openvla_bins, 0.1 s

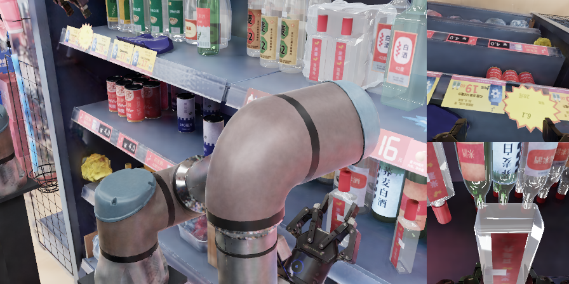R 239 117 866, 51 -84 20, -71 -28 65, 49. L -416 -396 1438, 35 65 68, -75 -24 62, 88. Camera 947, 0 -92 -40

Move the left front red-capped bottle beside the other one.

131 130 130 128 129 128 25 128 128 128 128 128 128 255
